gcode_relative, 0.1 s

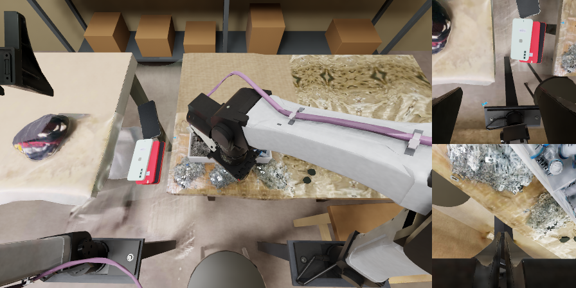R 196 -64 81, 3 -2 -100, 74 -67 4, 4. L 279 339 317, 47 -1 -88, -2 -100 0, 87. Camera 50 -3 571, 43 1 -90, 1 -100 -1

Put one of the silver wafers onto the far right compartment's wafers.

T1 G91 G1 X7.7 Y-2.0 Z2.1 A0.3 B-0.4 C-1.1 S0.0
